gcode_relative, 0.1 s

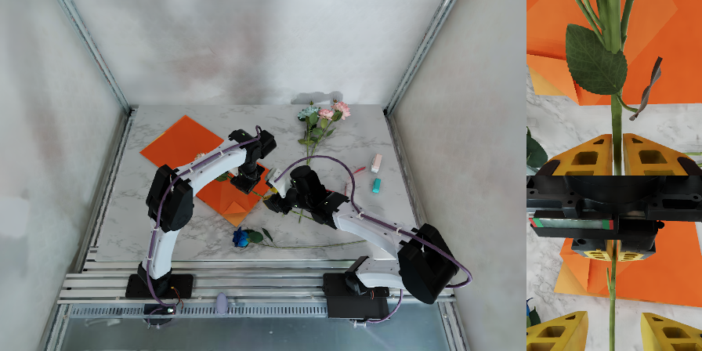R 253 -37 149, 42 68 -61, 85 -53 -1, 34. L 296 32 108, -1 1 -100, 82 -57 -2, 5. Camera -162 -8 967, 51 -1 -86, -1 -100 1

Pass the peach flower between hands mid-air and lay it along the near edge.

T1 G91 G1 X3.3 Y-9.7 Z-0.2 A-1.0 B0.6 C0.1 S33.9
T2 G91 G1 X-6.5 Y10.2 Z-1.1 A0.3 B0.2 C0.9 S0.0
